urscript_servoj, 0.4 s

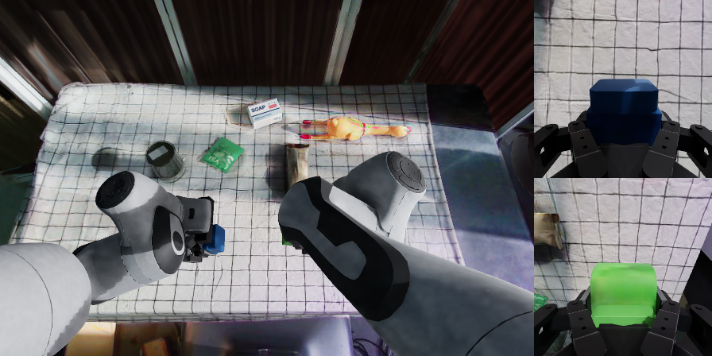R joints 2 -6 16 -150 43 143 24, 404 -66 161, -2 39 -92, -100 -7 -1, 60. L joints -27 -1 15 -157 -34 156 61, 387 157 93, 1 -24 -97, -100 -6 1, 60. Camera 208 -19 858, 42 4 -91, 5 -100 -2
servoj([0.0413, -0.0983, 0.2759, -2.6200, 0.7453, 2.4983, 0.4206]) # right
rq_move(76) # right
servoj([-0.4707, -0.0103, 0.2650, -2.7415, -0.5995, 2.7235, 1.0690]) # left
rq_move(76) # left

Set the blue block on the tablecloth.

servoj([0.0447, 0.0795, 0.3013, -2.5833, 0.2650, 2.6799, 0.8208]) # right
rq_move(196) # right
servoj([-0.3441, -0.0460, 0.2484, -2.8064, 0.0763, 2.7537, 0.5452]) # left
rq_move(196) # left
